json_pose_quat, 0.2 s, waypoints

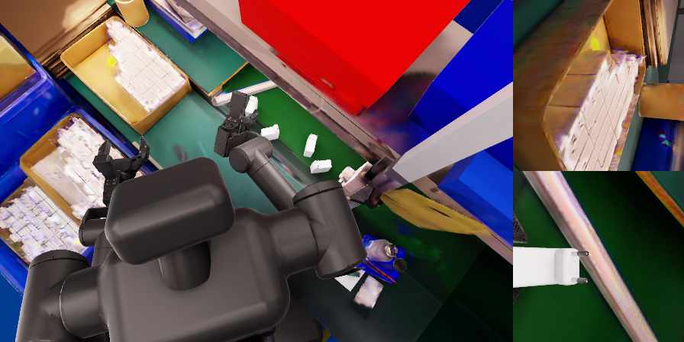R 477 -205 28, 61 -42 -67, -57 -82 0, 26. L 474 222 80, 95 -16 -28, -16 -99 2, 108. Camera 2 -98 1056, 24 -7 -97, -26 -97 0
{"right": {"position": [0.477, -0.205, 0.028], "rotation": [0.121, 0.873, -0.274, 0.386], "gripper": 0.026}, "left": {"position": [0.474, 0.222, 0.080], "rotation": [0.055, 0.799, -0.058, 0.597], "gripper": 0.108}}

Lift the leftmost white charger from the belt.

{"right": {"position": [0.478, -0.203, 0.030], "rotation": [0.120, 0.872, -0.274, 0.387], "gripper": 0.014}, "left": {"gripper": 0.106}}
